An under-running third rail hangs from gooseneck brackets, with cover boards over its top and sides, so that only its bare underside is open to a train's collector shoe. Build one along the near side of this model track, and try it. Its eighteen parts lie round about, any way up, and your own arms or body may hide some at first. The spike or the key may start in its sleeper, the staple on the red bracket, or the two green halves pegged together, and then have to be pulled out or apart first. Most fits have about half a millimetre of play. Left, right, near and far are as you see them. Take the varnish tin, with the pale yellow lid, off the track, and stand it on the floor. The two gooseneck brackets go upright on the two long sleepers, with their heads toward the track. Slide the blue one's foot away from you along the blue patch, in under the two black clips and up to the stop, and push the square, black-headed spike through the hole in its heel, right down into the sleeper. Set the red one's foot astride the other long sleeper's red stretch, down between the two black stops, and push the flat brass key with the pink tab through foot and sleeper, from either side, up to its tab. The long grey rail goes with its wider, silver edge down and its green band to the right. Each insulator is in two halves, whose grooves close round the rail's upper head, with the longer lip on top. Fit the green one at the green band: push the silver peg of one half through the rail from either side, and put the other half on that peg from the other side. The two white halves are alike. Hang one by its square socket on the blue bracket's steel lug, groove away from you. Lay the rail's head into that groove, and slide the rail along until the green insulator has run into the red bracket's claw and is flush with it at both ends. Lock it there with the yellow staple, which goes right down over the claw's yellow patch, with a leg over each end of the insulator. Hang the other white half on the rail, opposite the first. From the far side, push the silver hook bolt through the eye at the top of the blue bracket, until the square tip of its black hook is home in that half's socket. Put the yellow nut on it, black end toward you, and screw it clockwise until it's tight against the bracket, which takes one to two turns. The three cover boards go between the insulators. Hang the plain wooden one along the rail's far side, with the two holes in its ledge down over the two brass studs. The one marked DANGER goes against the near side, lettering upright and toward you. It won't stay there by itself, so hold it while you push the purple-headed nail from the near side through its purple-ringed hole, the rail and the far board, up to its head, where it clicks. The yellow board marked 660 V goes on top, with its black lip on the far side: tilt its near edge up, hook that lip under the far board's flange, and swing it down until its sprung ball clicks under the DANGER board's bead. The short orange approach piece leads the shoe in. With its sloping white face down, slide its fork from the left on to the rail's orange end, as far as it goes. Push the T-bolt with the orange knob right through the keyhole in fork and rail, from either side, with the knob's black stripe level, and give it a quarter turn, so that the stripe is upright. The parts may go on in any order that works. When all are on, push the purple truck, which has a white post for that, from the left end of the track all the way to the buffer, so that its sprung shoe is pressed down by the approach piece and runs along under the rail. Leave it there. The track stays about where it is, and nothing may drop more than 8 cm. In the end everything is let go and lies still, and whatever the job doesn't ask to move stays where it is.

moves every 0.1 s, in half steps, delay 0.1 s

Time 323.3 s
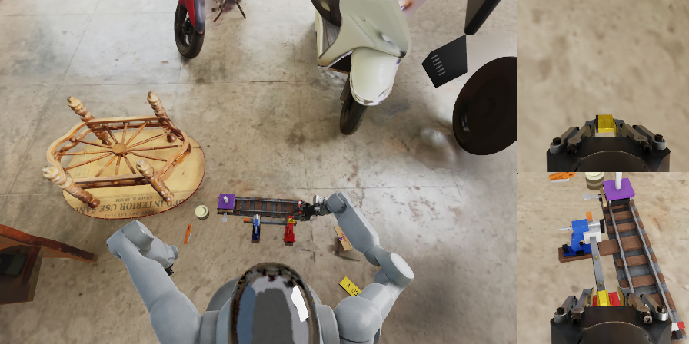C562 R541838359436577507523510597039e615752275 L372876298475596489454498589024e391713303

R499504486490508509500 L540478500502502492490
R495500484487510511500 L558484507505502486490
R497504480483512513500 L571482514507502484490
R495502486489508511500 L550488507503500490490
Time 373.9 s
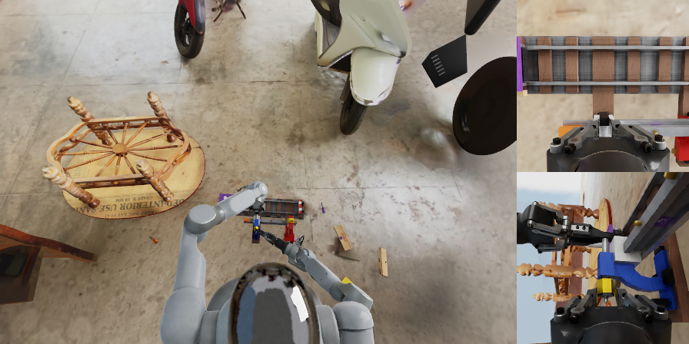C562 R494851351418509557510599500025e584779255 L496858375500600501600500494014e442732319

R496506502499502522490
R496508502
R498504502
hold
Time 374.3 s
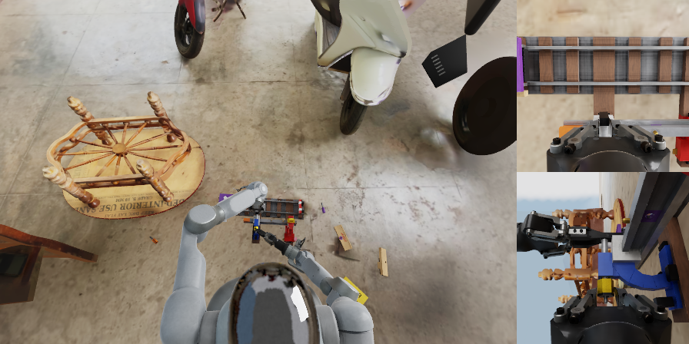C562 R494851351419500558499600500025e575781260 L496858375500600502600500494014e442732319

hold
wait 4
R498504500500498498524
R500504500500498498524
R500502498500500500521
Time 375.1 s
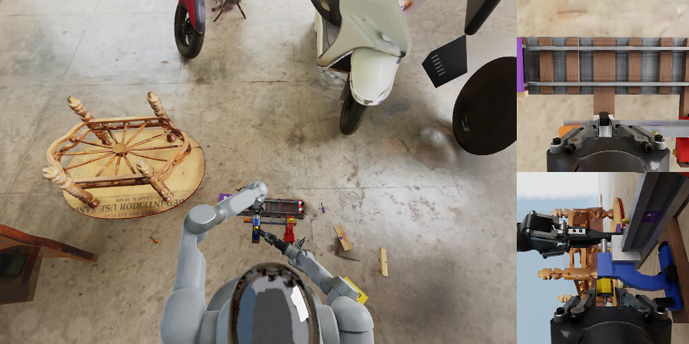C562 R494852351418501557501600499041e575780261 L496858375500600502600500495014e442732319

R498494500500500502507
R498494500
R498494500
R498494502
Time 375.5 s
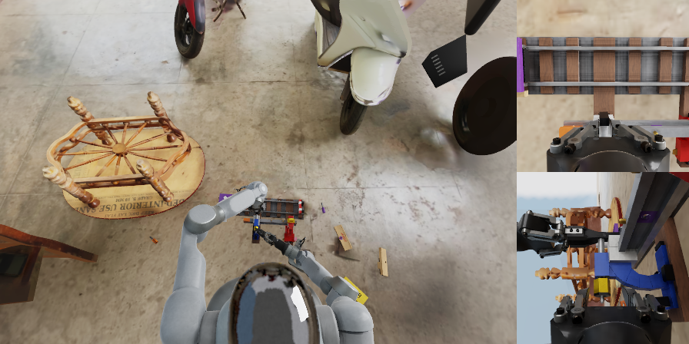C562 R494853351418501557501600499048e578780259 L496858375500600502600500495014e442732319

R498494502
R498494500499500484500
R498496500498500468500
R502480502502498466500
R502480502500498466500
R498480500500498464500
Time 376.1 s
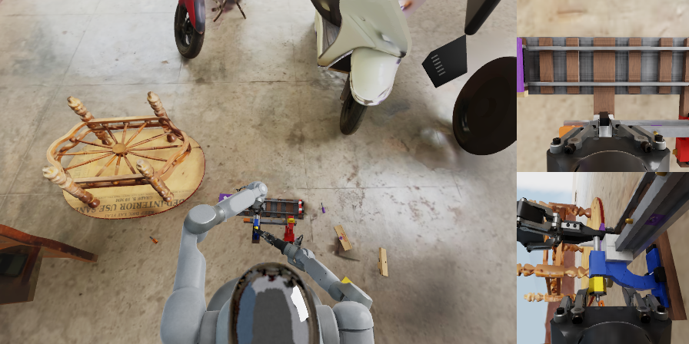C562 R492855351421525556527596496048e588778253 L496858375500600502600500495014e442732319

R498480500502498464500
R496482500502498464500
R494482500500498464500
R492482498500498466500e503500490
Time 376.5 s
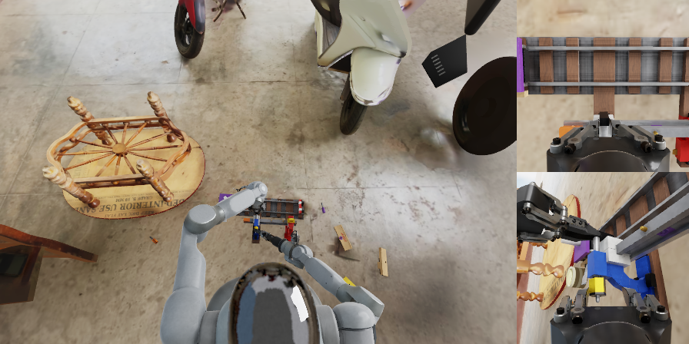C562 R492855351432548555555584495048e595776250 L496858375500600502600500495014e442732319

R490482501500498466500e494504494
R488482503500500466500
R488482503500498464500
R486482501500498466500
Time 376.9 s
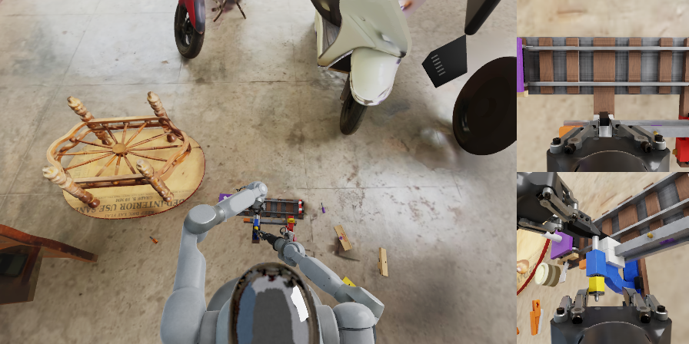C562 R493856350449566554576564494048e593777250 L496858375500600502600500495014e442732319

R484484501500498466500
R482486499500496466500
R482486501500496466500
R482488501498498464500e441514527
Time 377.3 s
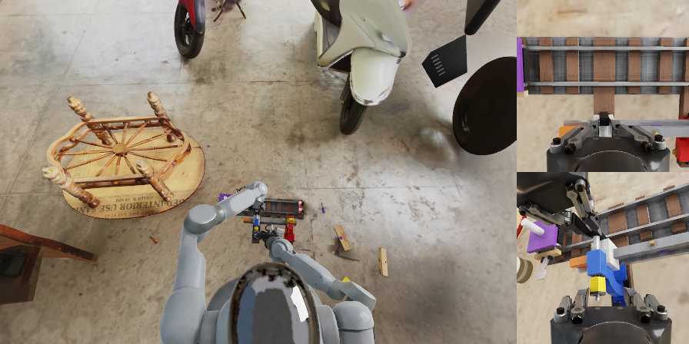C562 R493856351469579553592540494048e586778256 L496858375500600502600500495014e442732319

R480488499498498466500e435514529
R478488499498498466500
R484492501498498464500
R482494501498498464500
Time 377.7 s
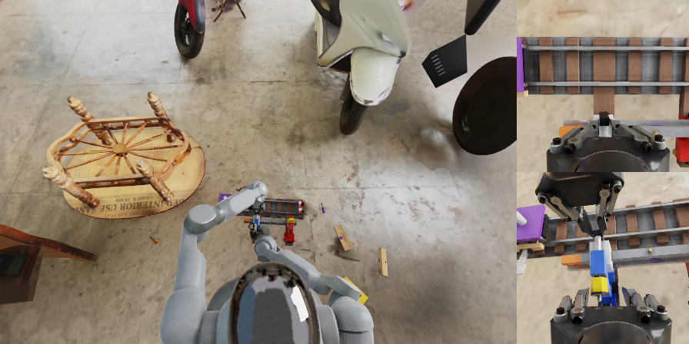C562 R492856351493585552599512493048e574780262 L496858375500600502600500495014e442732319

R484496499498498464500
R484496499498496464500e435490552
R484496499498496464500e433484554
R488498503499498480460
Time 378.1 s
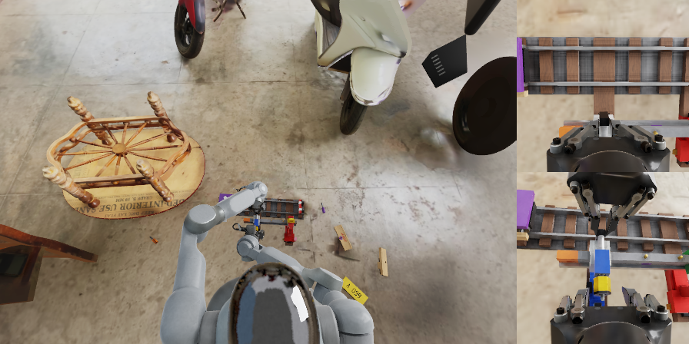C562 R492856351517584551598484494048e562780269 L496858375500600502600500495014e442732319

R486502495498498496460
R496502498500500500463
R496498500500500502476
R496500500500500502476
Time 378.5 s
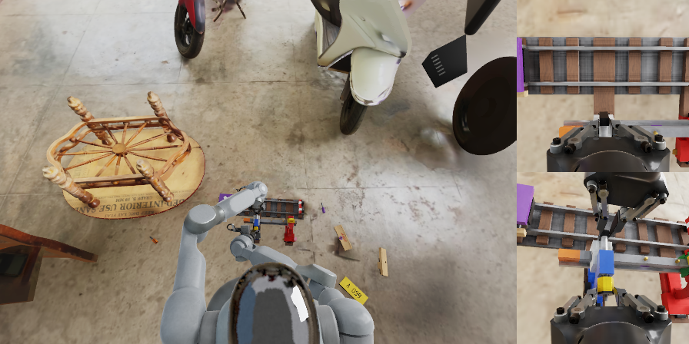C562 R490857350519584550598481495024e559779272 L496858375500600502600500495014e442732319

R496500500500500502476
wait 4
R498500500501500518490
R496500500502500534490
R500500500502500540490
R502498500502500540490
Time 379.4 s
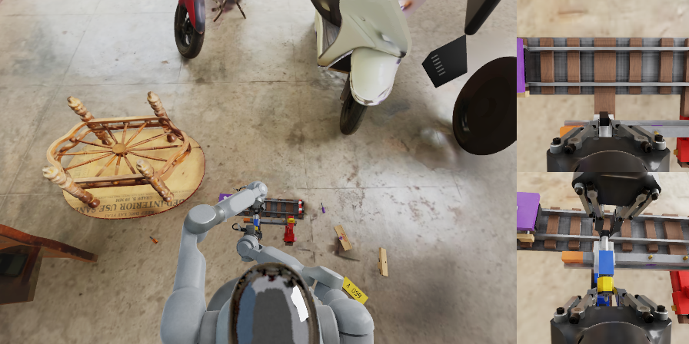C562 R490856351502586552600501494024e568779269 L495858376500600502600500494014e442732319

R502498500502500540490e583490480
R502500500500500540490e577488478
R504500500502500540490
R502498500502502540490
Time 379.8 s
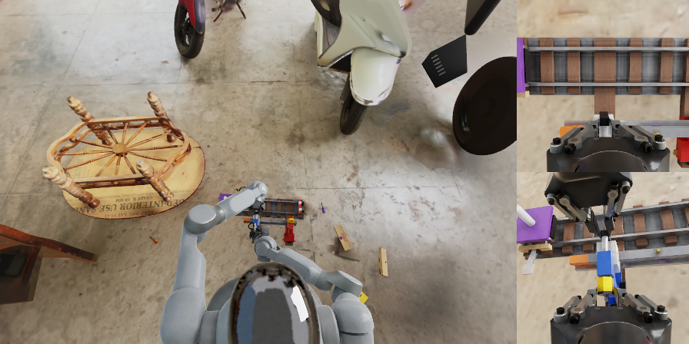C562 R489855351477582553595530495024e583777263 L495858376500600502600500494014e442732319

R504498500502502538490
R504500500502500538490
R504500500502500538490
R504500500502502538490
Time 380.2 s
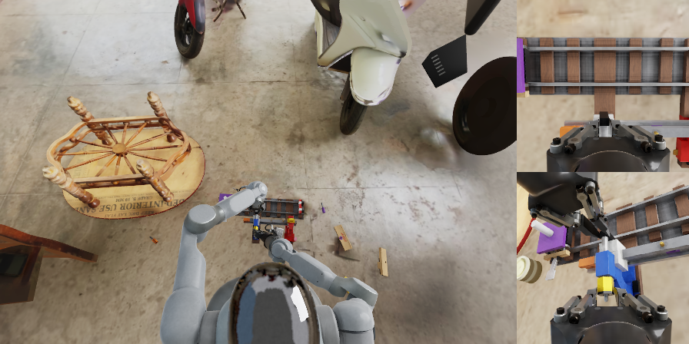C562 R490854351455571554583556495024e593775257 L495858376500600502600500495014e442732319

R504500500500502538490
R502502500500500538490
R502502502502500538490e501504472
R502502502502502538490e491508476
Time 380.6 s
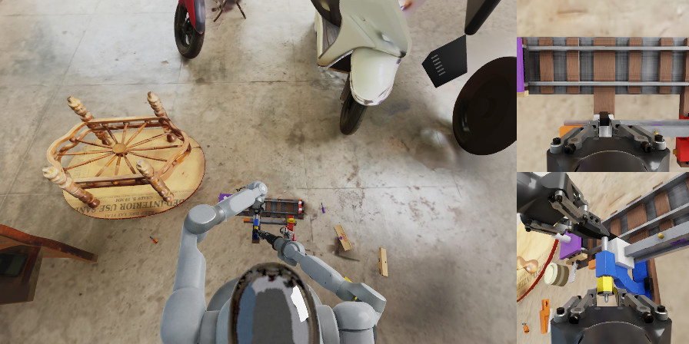C562 R491853351437554555563577496024e597775252 L496858375500600502600500494014e442732319

R502502502500502540490
R502502502500502540490
R500504502502502538490
R500504502502502538490
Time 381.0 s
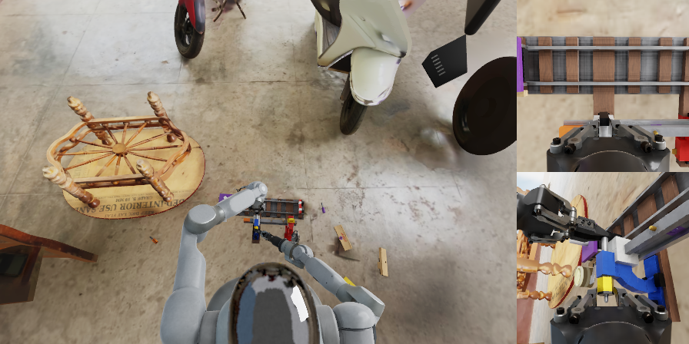C562 R492852351424533556538592498024e593777251 L496858375500600501600500495014e442732319

R500504502500500538490
R500504502500500538490
R498504502500502538490
R498506502500502540490
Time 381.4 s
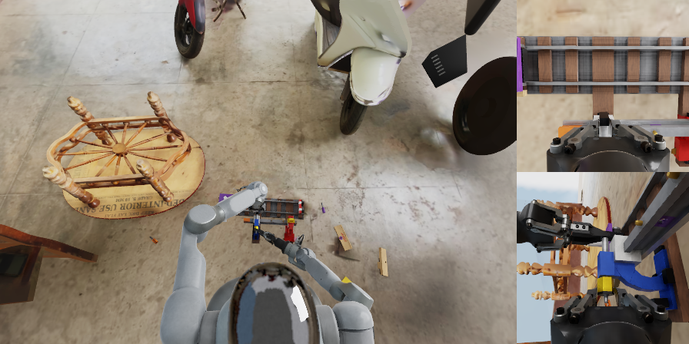C562 R493851351418509557511599499024e584779256 L496858375500600501600500494014e442732319

R496506502499502524490
R496508502
hold
hold
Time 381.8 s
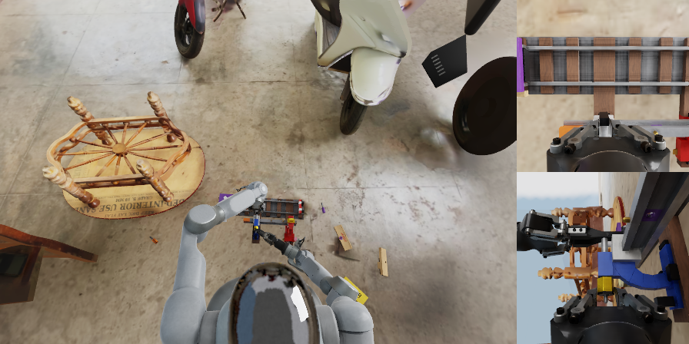C562 R493851351418500557500600499024e575780261 L495858375500600502600500494014e442732319

hold
R500502500500500498524
R500502500500500498524
R500502500500500500521
R502500498500500500507
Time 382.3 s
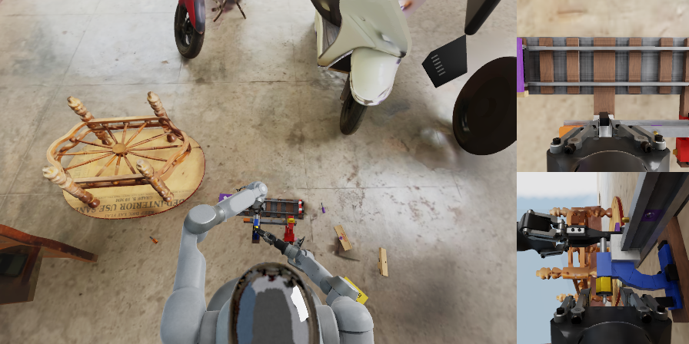C562 R493852351418501557500600499046e575780261 L495858376500600502600500494014e442732319

hold
hold
hold
hold
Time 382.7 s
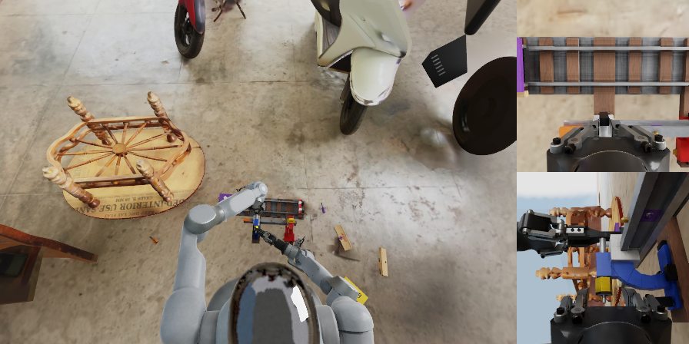C562 R493852351418501557501600499047e578780259 L495858375500600502600500494014e442732319

R500500500499500484500
R500500500498500468500
R504484502502498464500
R502482504502498464500
R498482502502498464500
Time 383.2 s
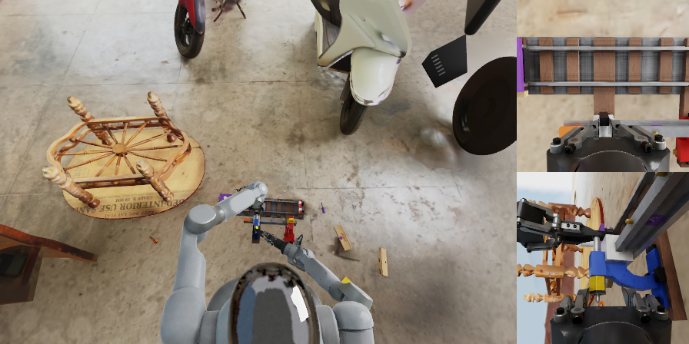C562 R493854351422525557528596496047e588778253 L495858375500600502600500494014e442732319

R496484500500498464500
R496486500500498464500
R496486500500498464500
R496488498500498464500e505498490
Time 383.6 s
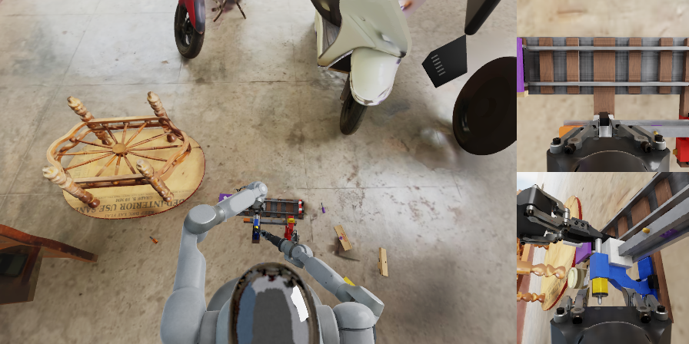C562 R492854351432547556554584495047e595776250 L495858375500600502600500495014e442732319

R492488496500498464500e496504494
R490488501500498464500
R488486501500498464500
R488488501500498464500
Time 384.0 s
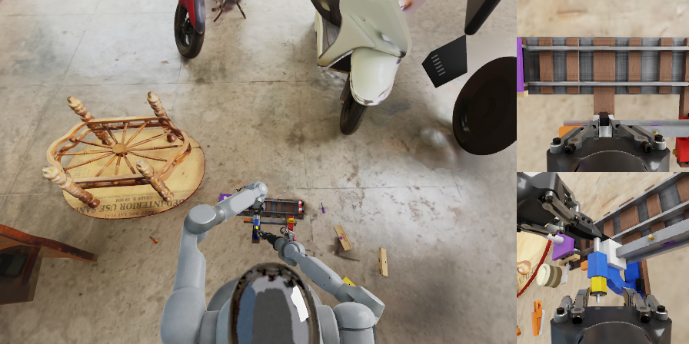C562 R493855351448566555576565494047e594776251 L496858375500600502600500495014e442732319

R486490499498496464500
R484490499498496464500
R484490501500498464500e447516523
R484492499498498464500e439516523
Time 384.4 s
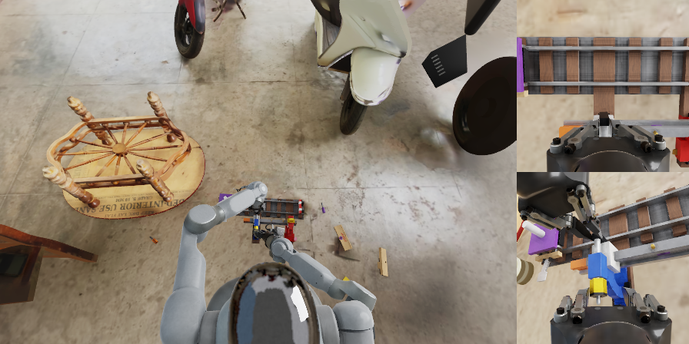C562 R493855351469579554591540494047e587778256 L496858375500600502600500495014e442732319

R482492497498498464500
R484492503500498464500
R486498497498498464500
R486498499498498462500
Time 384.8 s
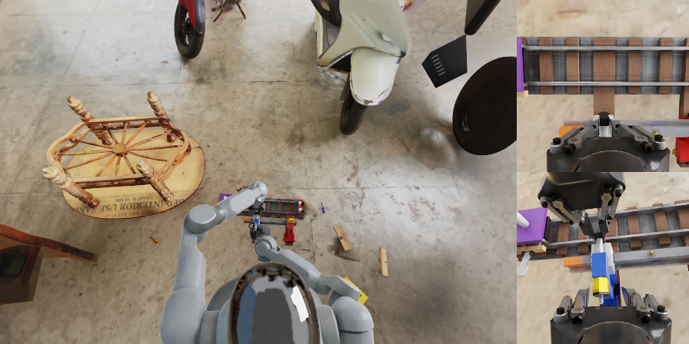C562 R492856351492585552599513493047e574780263 L496858375500600502600500495014e442732319

R486498501498498462500e433492554
R486498499496496462500e431488558
R492498500498496460500
R488502497499498478460
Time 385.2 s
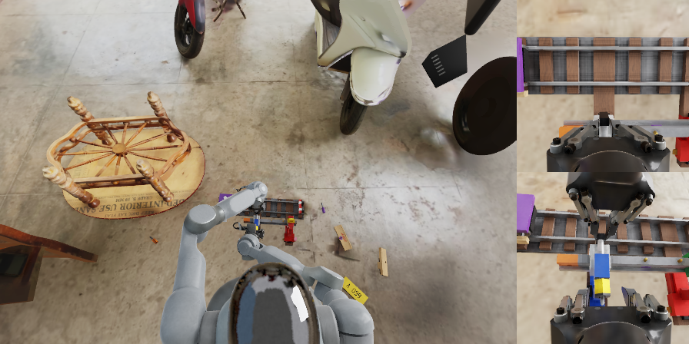C562 R492856351517585551599484494047e562779270 L496858375500600502600500495014e442732319

R486502497500498496460
R500500502500500500464
R500500502500500500478
R500500502500500500478
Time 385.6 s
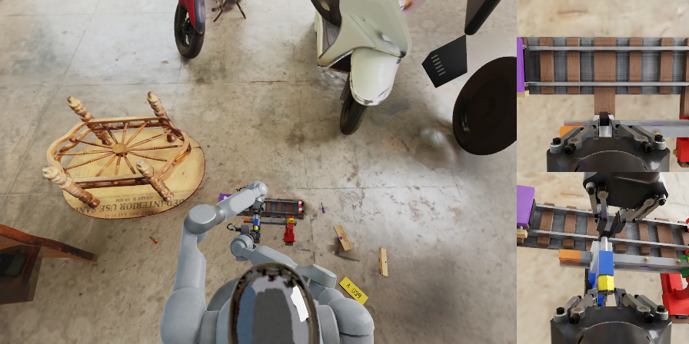C562 R490856351518584550598482495023e559779271 L495858376500600502600500494014e442732319

R500500502500500500478
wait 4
R498500502501500516490
R498500502502500534490
R500500502502500540490
R500498500502500540490
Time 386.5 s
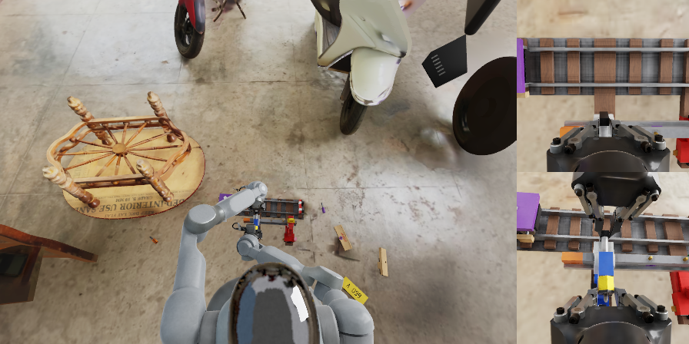C562 R490856351502586551600500495023e568779269 L495858376500600502600500495014e442732319

R502500500502500540490e583490480
R502498500502500540490e581488478
R502498500504500540490
R502498500504502540490
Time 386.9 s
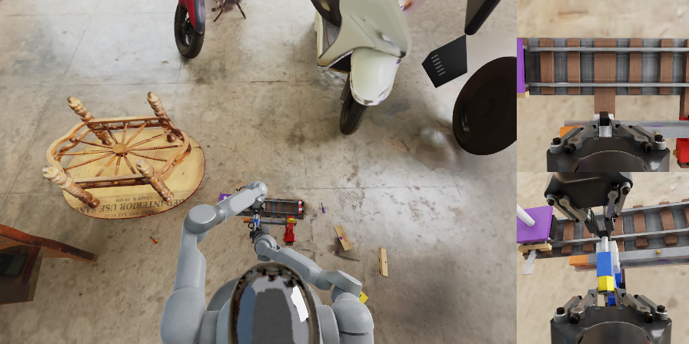C562 R490855351477582552595530495023e583777263 L495858376500600502600500495014e442732319

R502498500502502540490
R502498500502500540490
R502500500502500538490
R504500500502502538490
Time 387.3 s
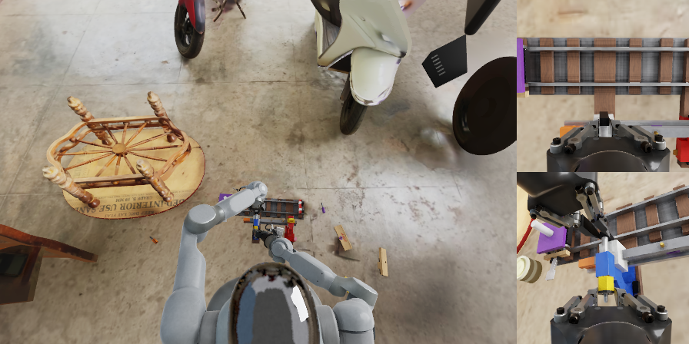C562 R490854351455571554583556496023e593776257 L495858376500600502600500495014e442732319

R504500500502502538490
R504502500502502538490
R504502500502500538490e503504474
R502502502502500538490e493508476
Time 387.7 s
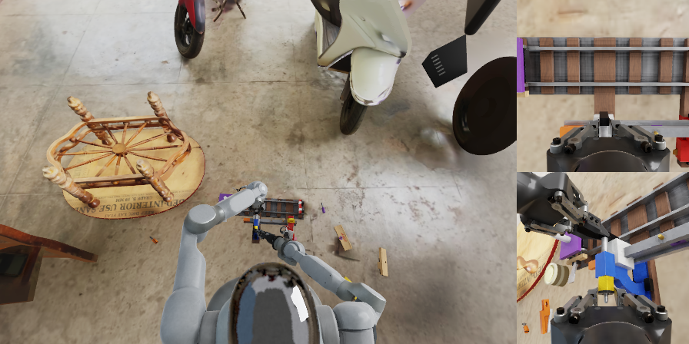C562 R491853351436554555563577497023e596775252 L495858375500600502600500495014e442732319

R502502502502502540490
R502502502500502540490
R502504502500502538490
R500504502502502538490
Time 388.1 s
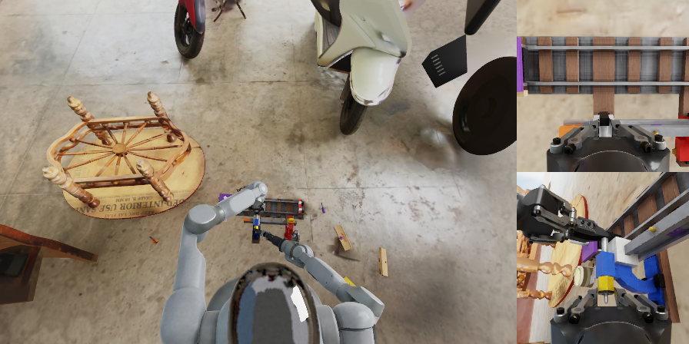C562 R492852351424533556538592498023e593777251 L496858375500600501600500495014e442732319

R500504502502502538490
R500504502500502538490
R498504500500502538490
R498506500500500538490
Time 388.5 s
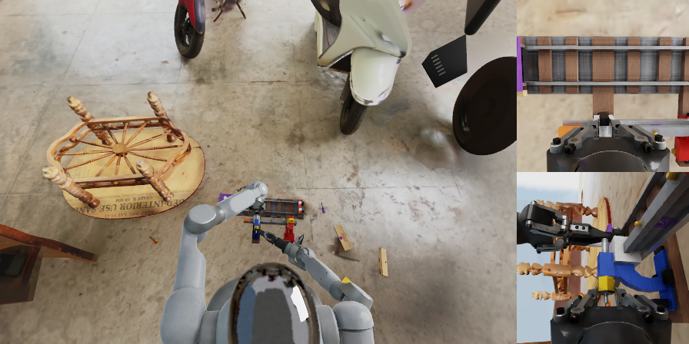C562 R493851351418509557510599499023e584779256 L496858375500600501600500494014e442732319

R496506500499500522490
R496508500
R498504500
R500504500
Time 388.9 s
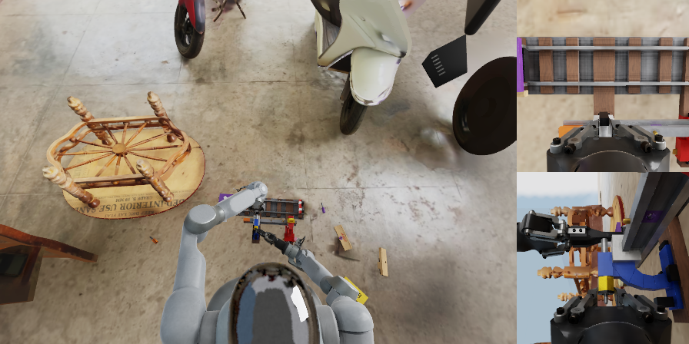C562 R493851351418500557500600499023e575780261 L496858375500600502600500494014e442732319

hold
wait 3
R500504498500500498526
R500504498500500498526
R500502498500500500522
